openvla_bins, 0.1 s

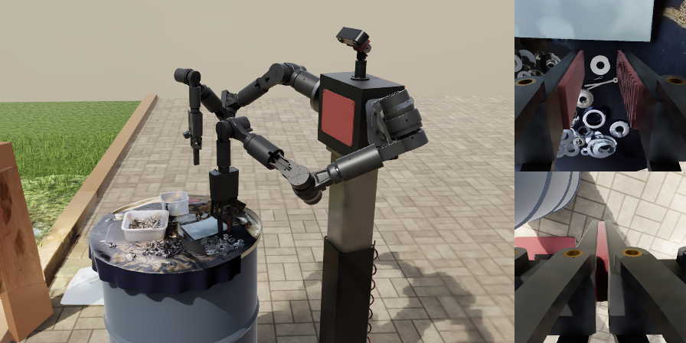R -260 -43 2276, -1 94 33, -34 -32 88, 0. L -111 202 1832, 0 94 35, 83 -19 52, 26. Camera 838, 0 -94 -34

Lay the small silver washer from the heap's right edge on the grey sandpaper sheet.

128 128 128 128 128 128 0 128 129 128 128 128 128 79
